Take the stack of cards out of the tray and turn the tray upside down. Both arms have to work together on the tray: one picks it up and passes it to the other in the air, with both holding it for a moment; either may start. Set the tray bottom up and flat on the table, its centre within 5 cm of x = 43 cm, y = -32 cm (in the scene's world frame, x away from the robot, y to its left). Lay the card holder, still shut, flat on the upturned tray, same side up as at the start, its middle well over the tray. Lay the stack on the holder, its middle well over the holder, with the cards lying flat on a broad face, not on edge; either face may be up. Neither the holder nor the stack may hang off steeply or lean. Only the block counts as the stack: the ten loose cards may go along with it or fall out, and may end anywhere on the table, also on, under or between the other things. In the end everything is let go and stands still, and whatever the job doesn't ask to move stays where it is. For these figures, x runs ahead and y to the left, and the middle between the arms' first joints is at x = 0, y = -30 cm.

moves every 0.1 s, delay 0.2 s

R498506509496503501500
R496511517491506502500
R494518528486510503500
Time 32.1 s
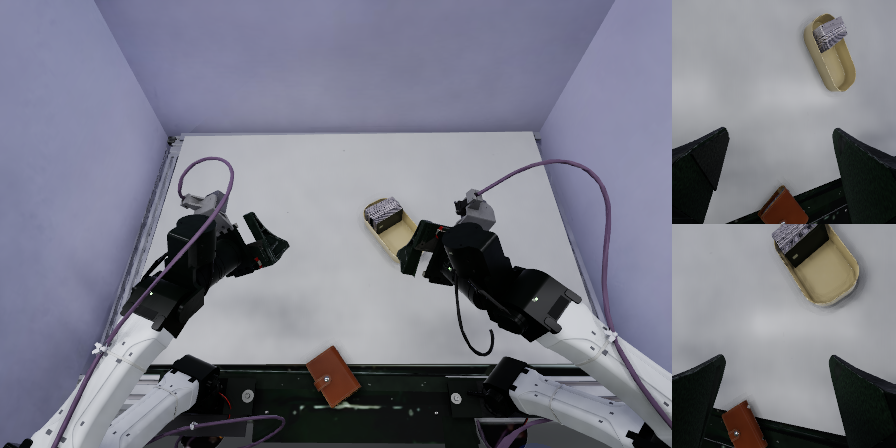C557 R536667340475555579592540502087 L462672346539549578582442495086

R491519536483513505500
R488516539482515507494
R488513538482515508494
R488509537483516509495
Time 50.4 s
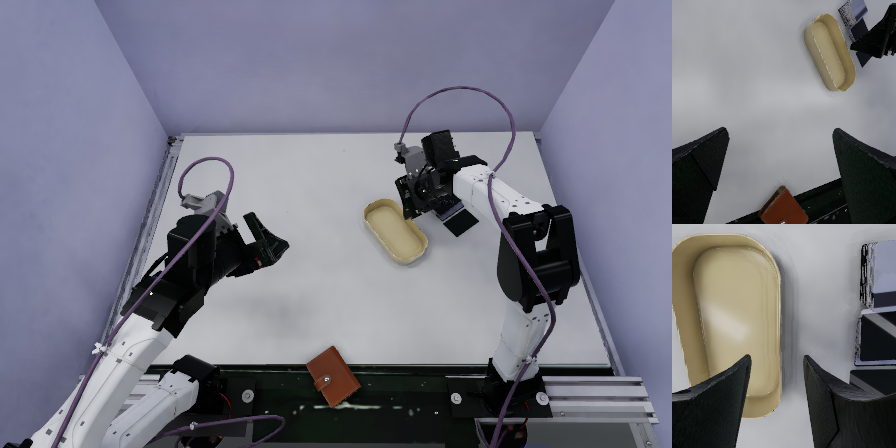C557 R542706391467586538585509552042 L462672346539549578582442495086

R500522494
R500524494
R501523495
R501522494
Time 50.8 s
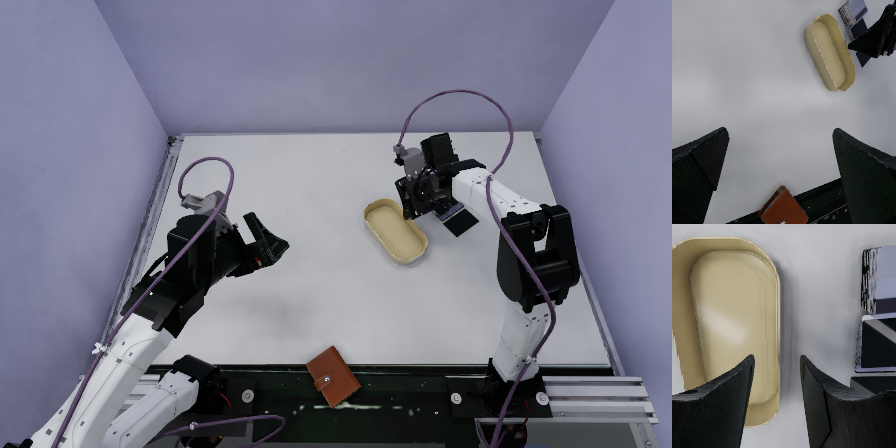C557 R541708391467585540585508553036 L462672346539549578582442495086

R501520493
R501518494
R501518494
R501519493
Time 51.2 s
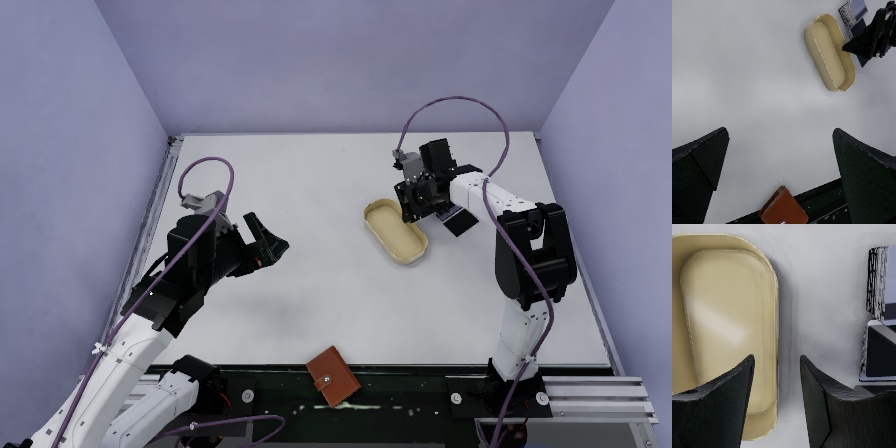C557 R541712391467585540585508553036 L462672346539549578582442495086

R501519493497500500500
R501516492497500500500
R501513493497500500500
R502510492497500500500
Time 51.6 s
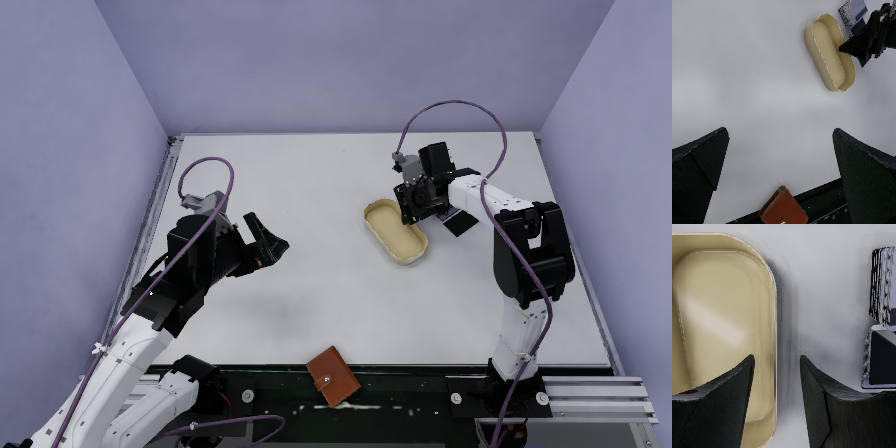C557 R541714392467585540585508553036 L462672346539549578582442495086

R502510492497500500500
R502510491496500500500
R502510491496500500500
R502509492497500500500
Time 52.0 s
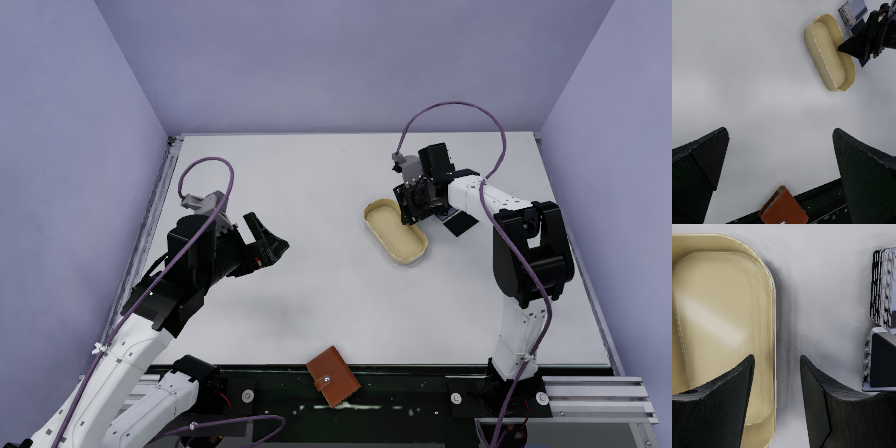C557 R541715392467585541585508553036 L462672346539549578582442495086

R501506494
R500503496
hold
hold
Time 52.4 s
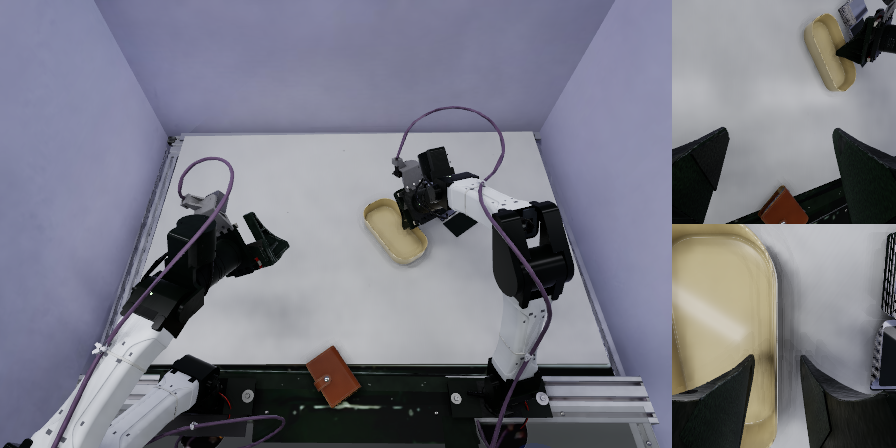C557 R542717390467586538585509553036 L462672346539549578582442495086

hold
R499499500500500500464
R499499500500500500464
R499499500500500500477
hold
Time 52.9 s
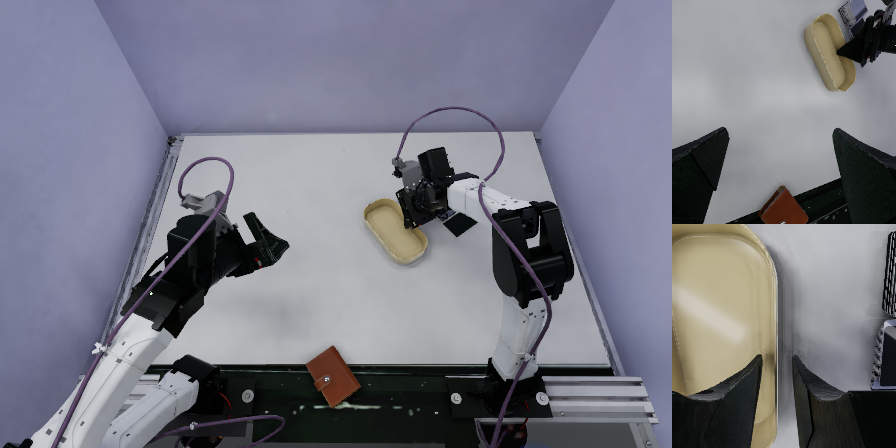C557 R542717390467586538585509553012 L462672346539549578582442495086

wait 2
R499484500501499501499 L510504508502501495500
R499469501502498502499 L520508516504503491500
R499469500502498502499 L519508516504502491500
R491458504507495506499 L527508520506504487485
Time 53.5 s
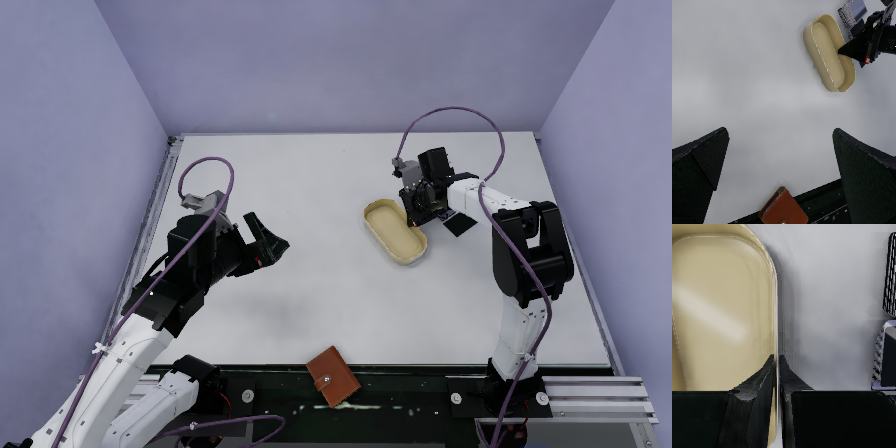C557 R542717389467586538584509553002 L462672347540548578581442495086

R482448508513492510499 L533502524510505483485
R478445511515491511499 L534498524512505482489
R471442514518490513499 L538497527512506480500
R465445516519489514499 L540493529514506478500
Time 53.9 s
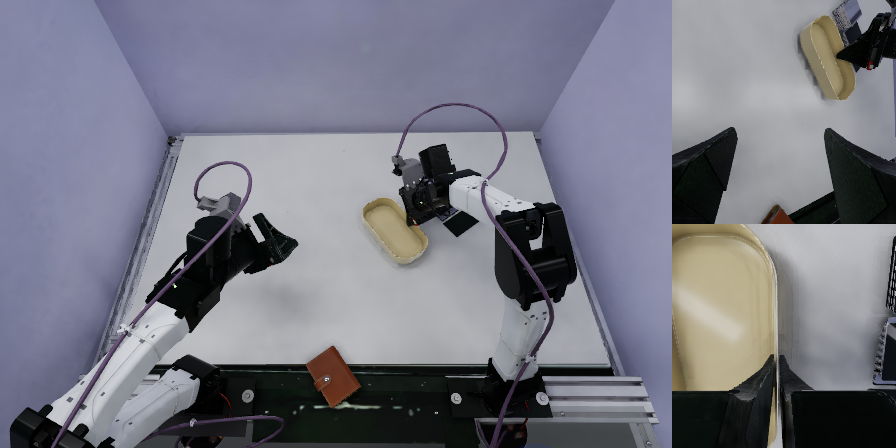C557 R540713389463585538583511555002 L468680353544545578576436493072

R464451516518489514499 L538489527515506479500
R462450517519488515499 L539490527515506478500
R463449517520489515499 L538485526516506478500
R465448517520490514499 L536483525516505478500
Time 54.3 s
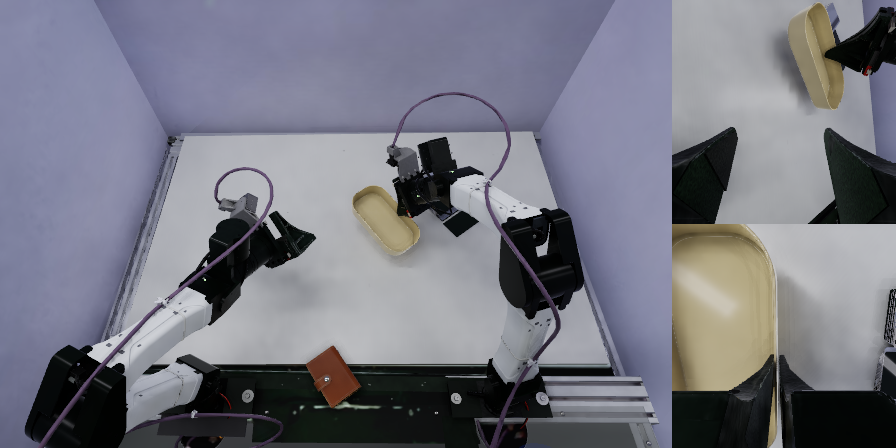C557 R533705391452577543577513563002 L477687360552535578567426488072

R472452514518492512499 L526480516514505482500
R476454512516493511499 L522477512514504483500
R480457511515494510499 L519476509513504485500
R481458510514494509499 L519483508511504487500
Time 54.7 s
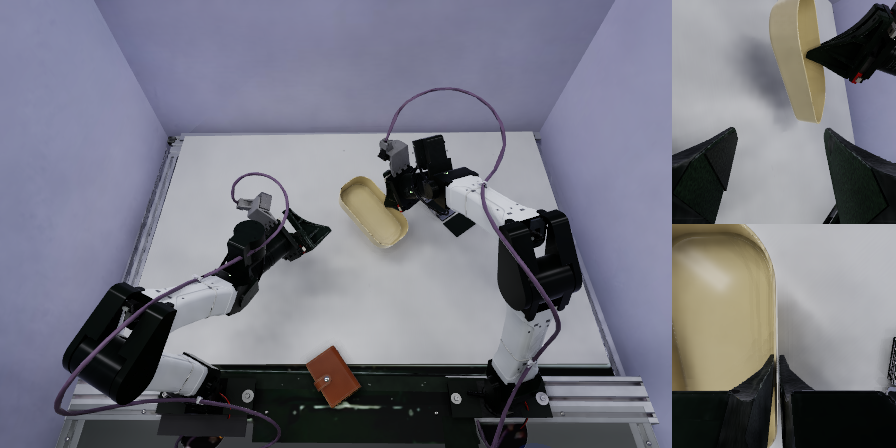C557 R525699394442567546570513570002 L486690368558522578555419482072

R482459509513494509499 L518489506508504489500
R483461507512495508499 L516486505508504490500
R485461508512495508499 L514483504508504490500
R486461508512496507499 L514482504508504491500
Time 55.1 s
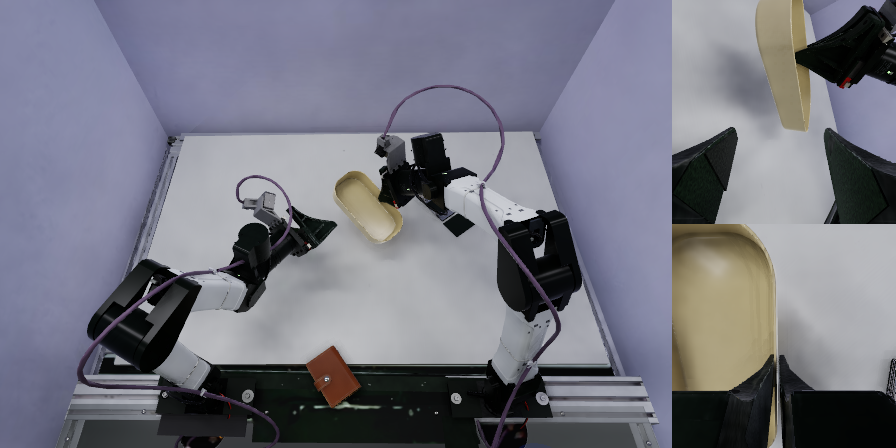C557 R521696396437561548567512573002 L490691371561512578548415476072

R486461508511496507499 L514482505508504491500
R486461508511496507499 L515483506508504492500
R488462507511496507499 L513482505507503493500
R489463508510497506499 L511481503507503494500
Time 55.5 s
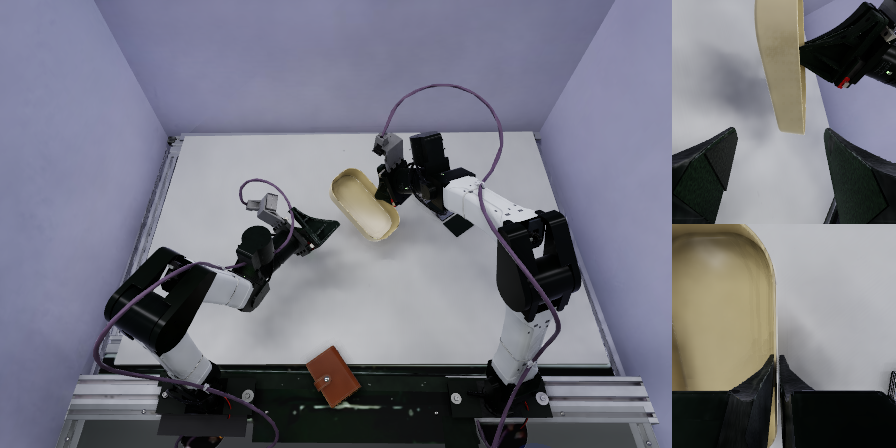C557 R519694396434558548565511575002 L492692372562508578543414474072

R491465508510498506499 L509480501506503495500
R492466507509498505499 L507481501505502496500
R493466507509498505499 L507484501504502496500
R493467506508498505499 L507485501504502496500
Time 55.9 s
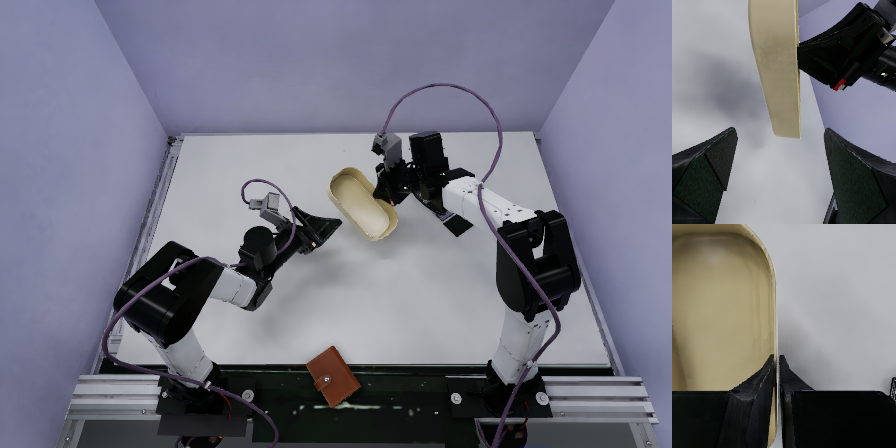C557 R518693396433557548564511576002 L493691373563504578541413472072

R494469506508498505499 L506486500504502497500
R495473505507499504499 L504491500503502498500
R497483503505499502499 L502497499
R499495501
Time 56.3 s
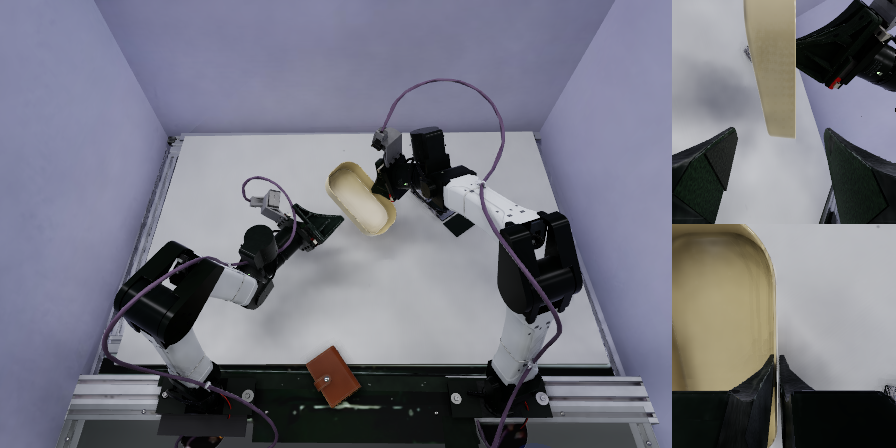C557 R517688398431552550563509577002 L495688373564500577538413469072

R500505500
R502509499497501499499
R502509499497501499499 L499502500
R502509499 L499502500
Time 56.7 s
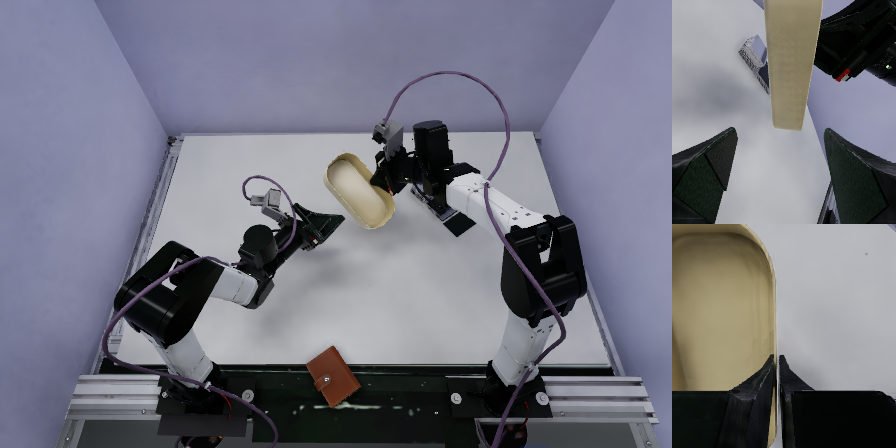C557 R516683398429548552562507578002 L495687373565499576537413467072

R502509499 L499502501
R502509499 L499502501
R501508499 L499502501
R501508499
R501508499
R501508499
R501507499
R501506500
R501505500
R501503500
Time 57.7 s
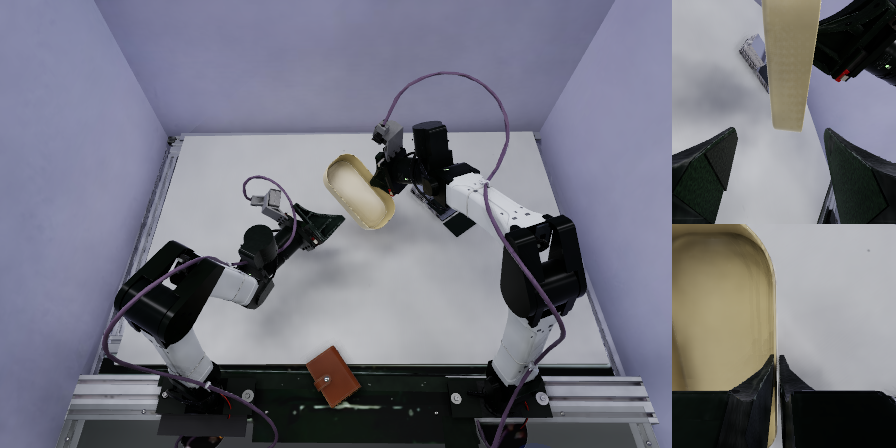C557 R516684398429549551562508578002 L495687373565499576537413467072

hold
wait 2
L508499507
L514498513
L517497517
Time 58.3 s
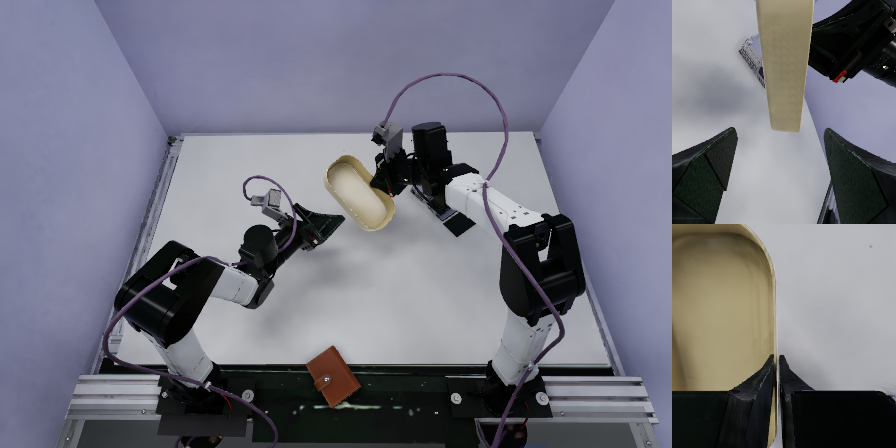C557 R516685398430550551562508578002 L495687373565499576537413467072

L516499515499499500490
L512502511498499501490
L509504510498498501492
L507504509
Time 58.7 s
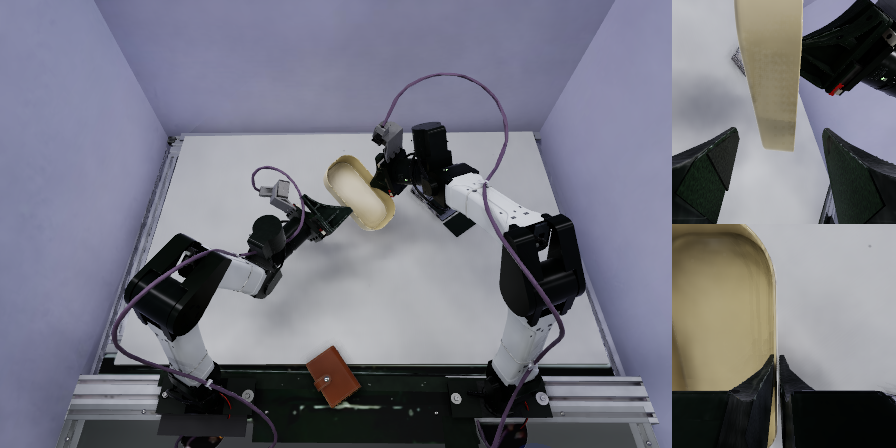C557 R516685398430550551562508578002 L500685378566498575536413466066

L504504506
L504503506
L504502506
L505501507
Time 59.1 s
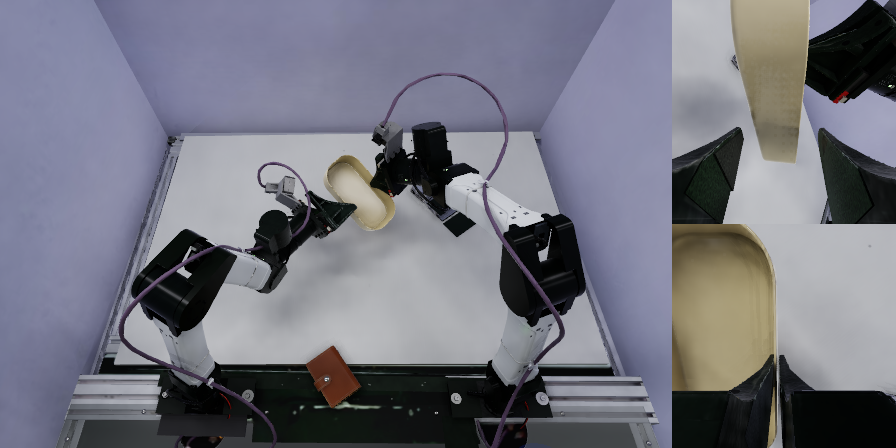C557 R516685398430550551562508578002 L502686380566499575536413467062

L505501506500499500492
L504502504499499500492
L503502503499498500460
L502501501499498500465
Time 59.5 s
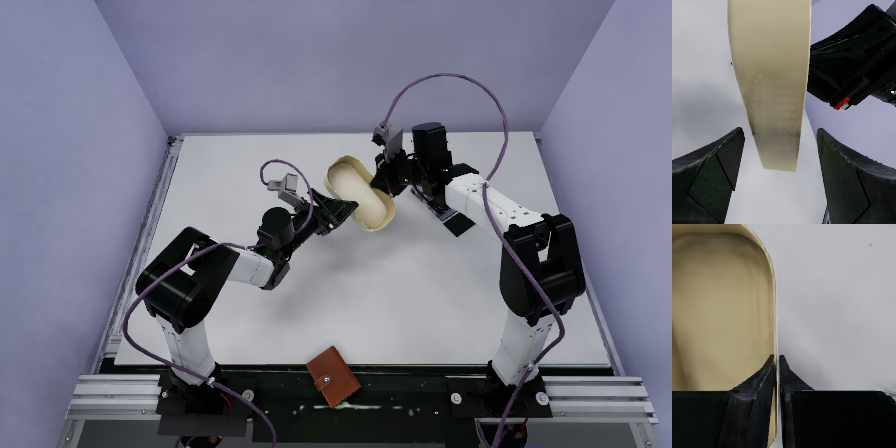C557 R516685398430550551562508578002 L504686382566499575536413467057

L501501501500498500475
L501500500500499500485
L501500500500499500485
L501500500500499500485
